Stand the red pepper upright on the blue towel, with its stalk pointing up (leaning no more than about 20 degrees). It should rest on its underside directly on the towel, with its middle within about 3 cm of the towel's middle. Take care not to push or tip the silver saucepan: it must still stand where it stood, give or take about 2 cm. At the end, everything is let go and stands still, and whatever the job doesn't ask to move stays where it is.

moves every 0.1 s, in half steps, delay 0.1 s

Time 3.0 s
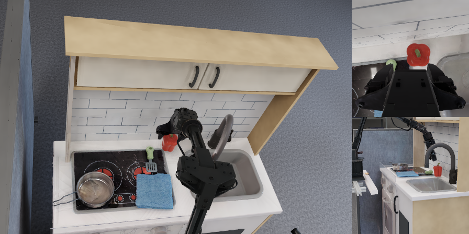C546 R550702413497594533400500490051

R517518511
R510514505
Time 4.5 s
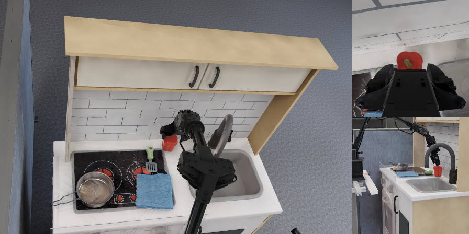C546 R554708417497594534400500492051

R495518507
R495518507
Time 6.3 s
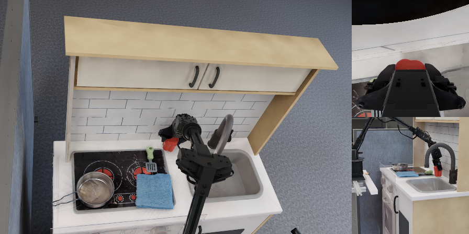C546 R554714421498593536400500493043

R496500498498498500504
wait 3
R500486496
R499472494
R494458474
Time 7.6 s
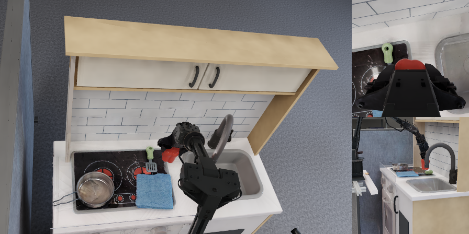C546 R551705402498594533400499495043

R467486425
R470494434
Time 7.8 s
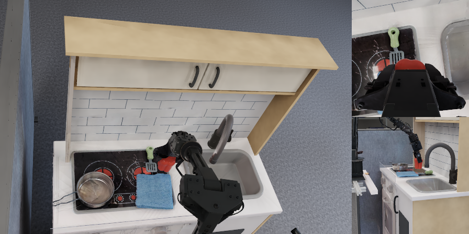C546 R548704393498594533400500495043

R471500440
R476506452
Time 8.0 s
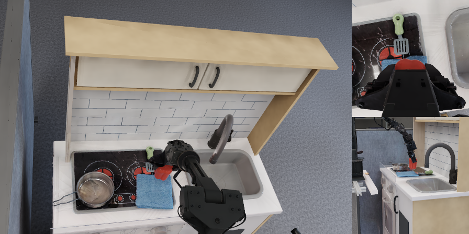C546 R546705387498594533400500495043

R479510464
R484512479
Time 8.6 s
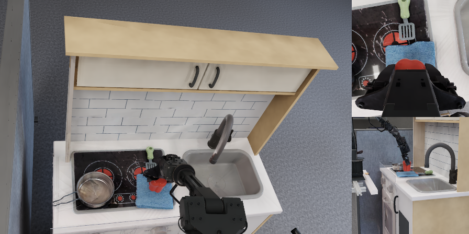C546 R544708380498594535400500494043

R492498501
R492496501
R492496501
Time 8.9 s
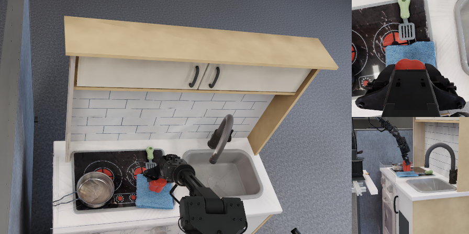C546 R544708380498594535400500494043

R494498499
hold
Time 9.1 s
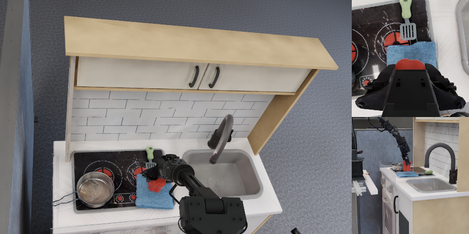C546 R543708380498594535400500493043

hold
hold
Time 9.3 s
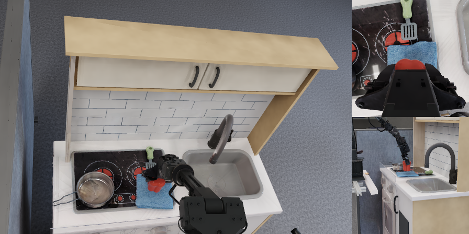C546 R543709380497594535400500493043

hold
R500506500
R500514498
R502516498
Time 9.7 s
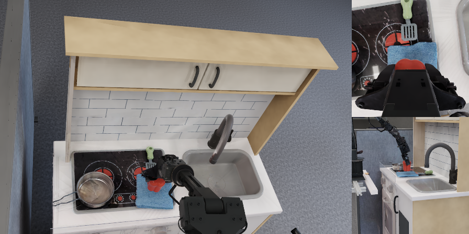C546 R543709380497593536400500493043

R500512498
R500514498
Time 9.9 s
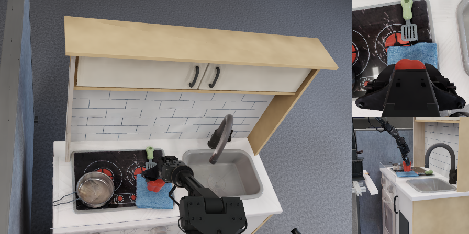C546 R543709380497593537400500493043

R500518498
R500518496
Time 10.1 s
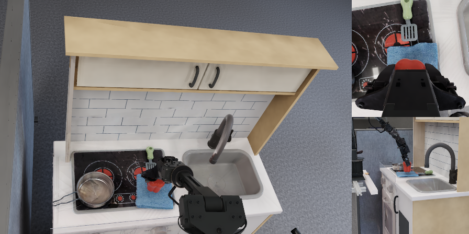C546 R543710381497593537400500493043

R500512496
R500508498
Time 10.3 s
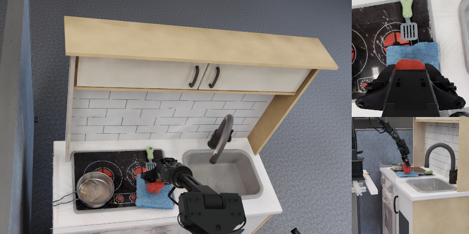C546 R543711380497593537400500493043

R500506498
R500504498
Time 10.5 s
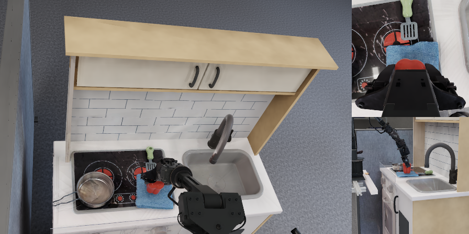C546 R543712380497593537400500493043

R500506500
R500506498
R500504498
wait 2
R500502500498500500514
R500502500498500500508
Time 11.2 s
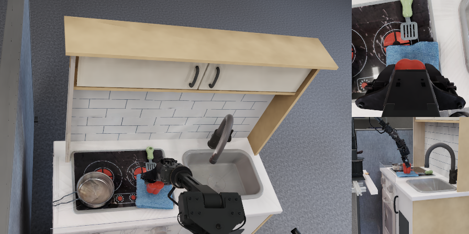C546 R543712380497593537400500493044

R500502500498500500505
hold
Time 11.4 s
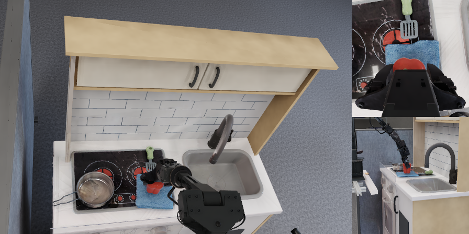C546 R543713380497593536400500493050

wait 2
R500480504
R499464508
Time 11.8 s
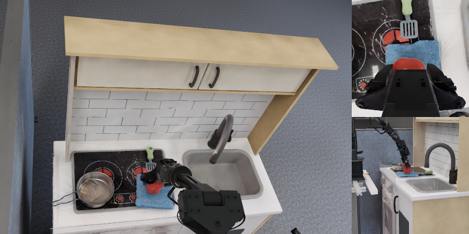C546 R543713380498594535400500493050

R501446506
R501430506
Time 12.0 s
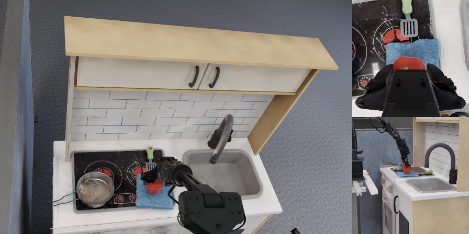C546 R543710380498594533400500493050

R500434504
R502442504
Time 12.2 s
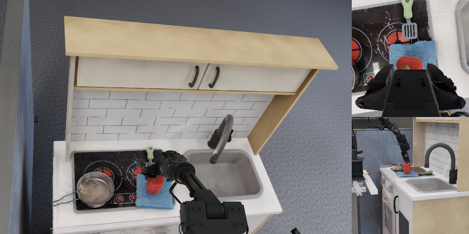C546 R543704380497594533400500493050

R502464504
R502482504
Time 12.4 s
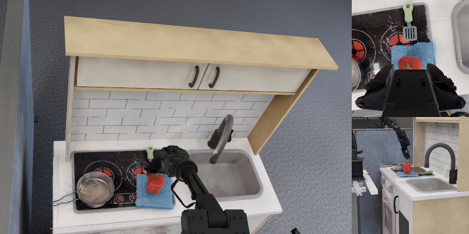C546 R543700380497594534400500493050

R502494502
R502494500
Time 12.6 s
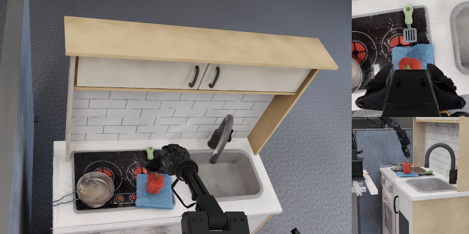C546 R543699380497594534400500493050

R502494500
R504494500
R502494500
R502496502
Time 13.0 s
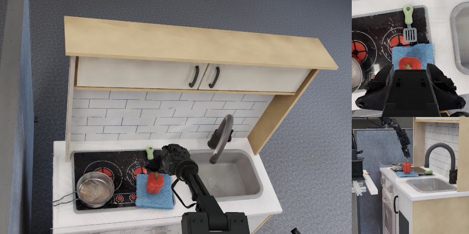C546 R543699380497594534400500493050

hold
hold
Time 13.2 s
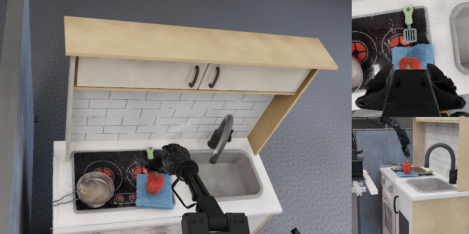C546 R543698380497594535400500493050

hold
hold
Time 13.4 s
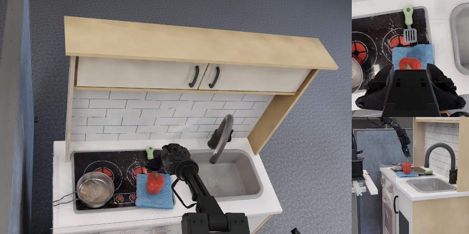C546 R543698380497594535400500493050

hold
hold
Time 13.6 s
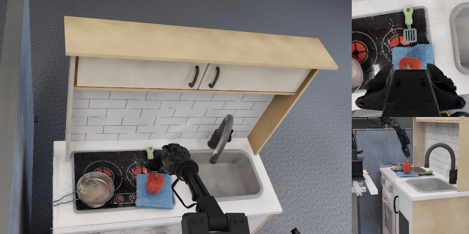C546 R543698380497594535400500493050

hold
hold
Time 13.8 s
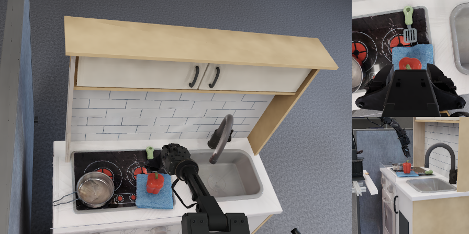C546 R543698380497594535400500493050

hold
hold
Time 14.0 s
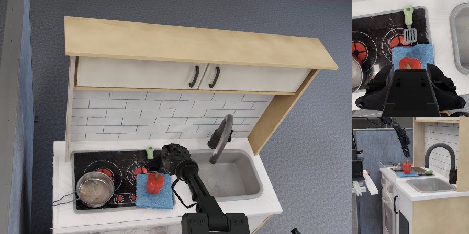C546 R543698380497594535400500493050

hold
hold
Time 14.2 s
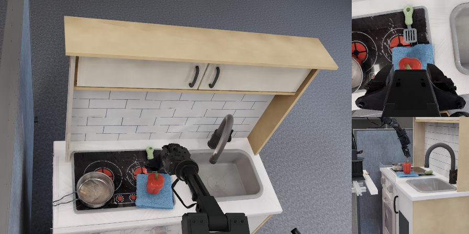C546 R543698380497594535400500493050

hold
hold
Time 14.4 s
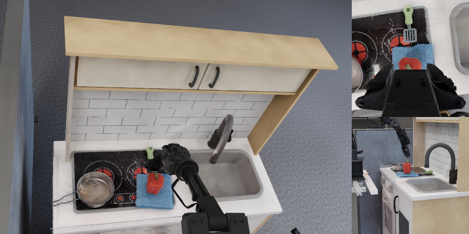C546 R543698380497594535400500493050

done
